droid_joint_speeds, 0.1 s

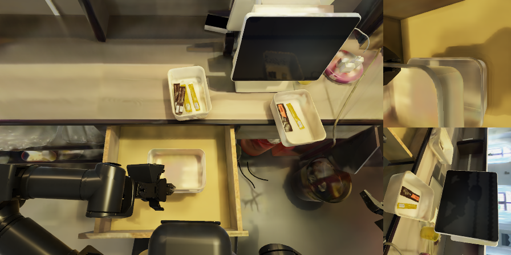R joints 26 -39 -85 -123 -27 61 88, 252 -540 210, 84 46 -28, 48 -88 0, 105. L joints 78 125 85 -149 -80 -60 -8, 246 58 14, 10 -45 -89, 99 0 12, 4. Camera 151 2 867, 37 -3 -93, -1 -100 2

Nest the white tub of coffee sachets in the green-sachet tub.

[0.00, 0.00, 0.00, 0.00, 0.00, 0.00, 0.00, 0.00, 0.13, 0.02, -0.10, 0.00, -0.21, 0.03, -0.02, 1.00]
